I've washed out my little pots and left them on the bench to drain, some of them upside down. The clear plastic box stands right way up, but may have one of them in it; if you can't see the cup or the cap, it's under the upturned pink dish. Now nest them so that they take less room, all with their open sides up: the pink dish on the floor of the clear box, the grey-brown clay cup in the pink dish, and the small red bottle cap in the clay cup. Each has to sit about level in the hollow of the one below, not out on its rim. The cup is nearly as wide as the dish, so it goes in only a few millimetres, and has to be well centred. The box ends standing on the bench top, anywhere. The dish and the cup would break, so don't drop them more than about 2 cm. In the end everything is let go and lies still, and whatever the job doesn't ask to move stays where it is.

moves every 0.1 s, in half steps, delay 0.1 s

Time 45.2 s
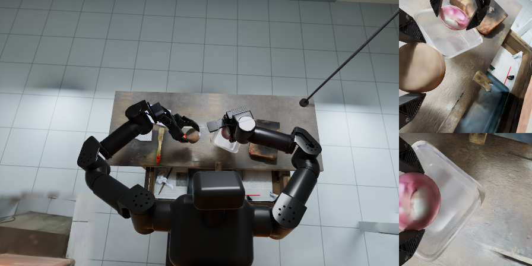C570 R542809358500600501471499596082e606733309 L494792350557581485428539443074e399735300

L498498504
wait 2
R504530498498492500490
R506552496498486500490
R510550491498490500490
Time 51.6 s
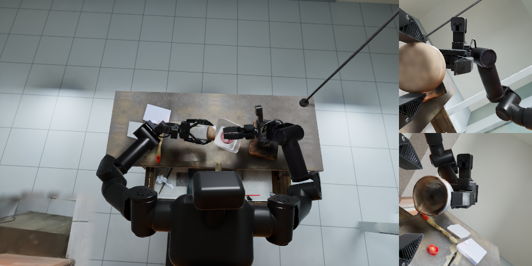C570 R526780349401510498507582556092e612764276 L520780350599510492489550414074e409760290

R496488496491510513500 L508500498497498488490
R494488498491510513500 L506498498497496486490
R496490498493508510500 L506500498499496490490
R498494498496504506500 L504502498
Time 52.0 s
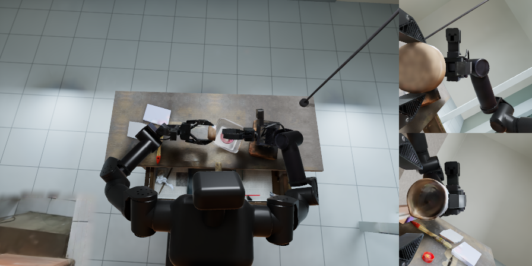C570 R526779349400503504504586550092e611768272 L521779350600502495494551414074e412763289

R500496500
R498496500
R498494502
R498494502
hold
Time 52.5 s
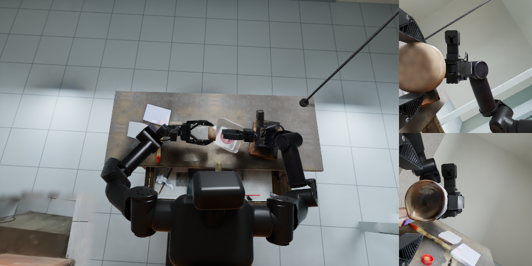C570 R525778349400501505503587549092e610769271 L521779350600501495495551414074e412764289

hold
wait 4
R478504495
R459506492
R457504489
